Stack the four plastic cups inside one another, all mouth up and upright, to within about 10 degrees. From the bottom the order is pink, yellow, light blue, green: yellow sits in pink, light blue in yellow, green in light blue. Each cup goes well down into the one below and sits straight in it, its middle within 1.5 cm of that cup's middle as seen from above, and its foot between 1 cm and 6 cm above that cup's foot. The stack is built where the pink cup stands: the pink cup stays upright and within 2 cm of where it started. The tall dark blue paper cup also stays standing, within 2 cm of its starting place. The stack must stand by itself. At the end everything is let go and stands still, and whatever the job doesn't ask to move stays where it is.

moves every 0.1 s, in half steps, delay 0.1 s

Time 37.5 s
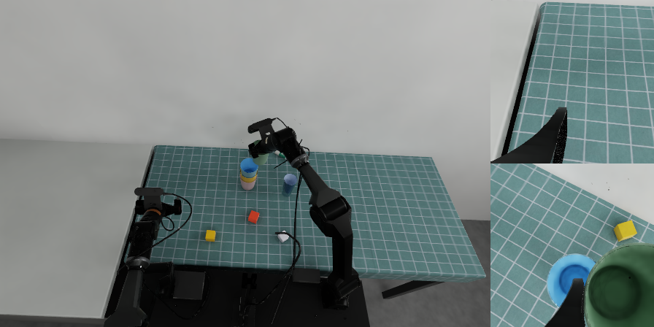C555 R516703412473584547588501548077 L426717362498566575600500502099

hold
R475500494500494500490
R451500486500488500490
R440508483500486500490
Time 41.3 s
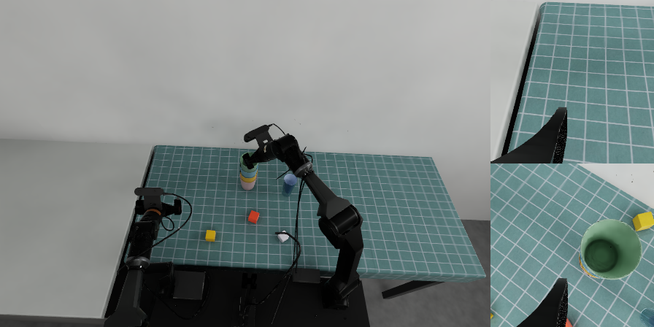C555 R512697398469584545583501555099 L426717362498566575600500502099

hold
hold
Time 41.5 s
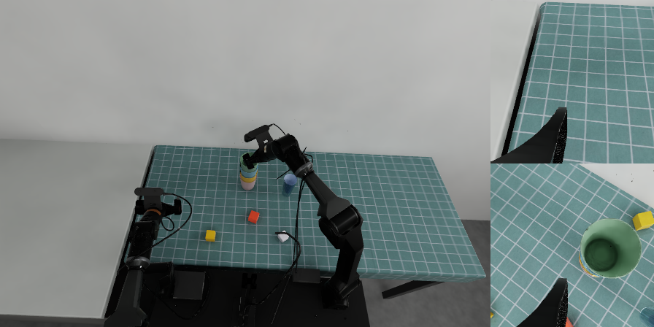C555 R512697398469584544583501555099 L426717362498566575600500502099

hold
hold
hold
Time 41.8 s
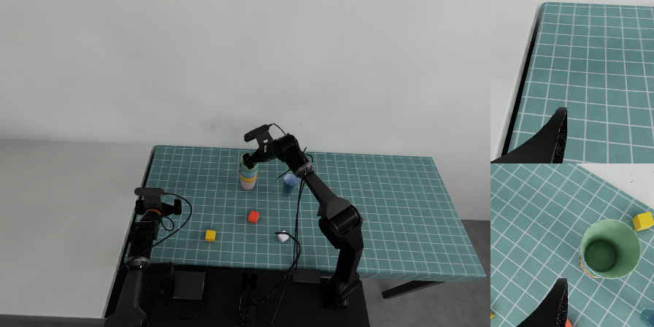C555 R512696398469584545583501555099 L426717362498566575600500502099

hold
hold
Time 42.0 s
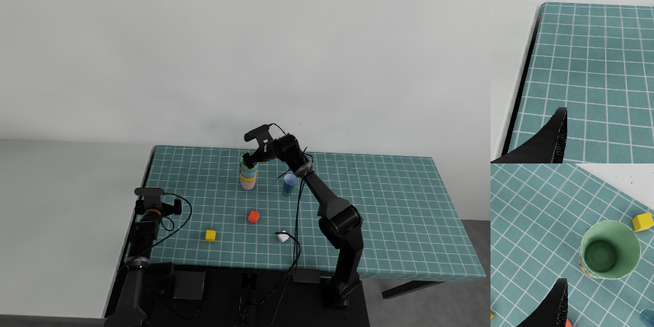C555 R512696398469584545583501555099 L426717362498566575600500502099

hold
hold
